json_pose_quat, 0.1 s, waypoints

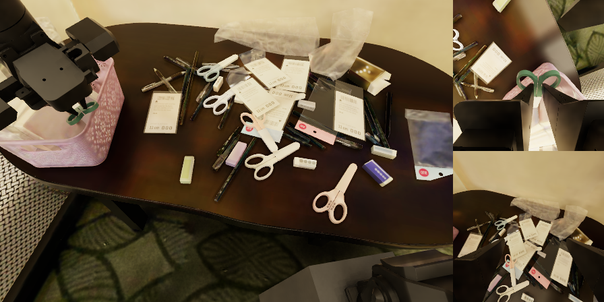R 352 -224 274, 76 2 -65, 3 -100 0, 85. L 324 161 143, 13 -2 -99, -64 76 -10, 9. Camera 29 -26 405, 56 -8 -83, -15 -99 0
{"right": {"position": [0.352, -0.224, 0.274], "rotation": [0.007, -0.909, -0.011, -0.417], "gripper": 0.085}, "left": {"position": [0.324, 0.161, 0.143], "rotation": [0.059, -0.342, 0.937, -0.033], "gripper": 0.009}}

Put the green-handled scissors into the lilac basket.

{"left": {"position": [0.328, 0.164, 0.142], "rotation": [0.027, -0.380, 0.924, -0.032], "gripper": 0.000}}
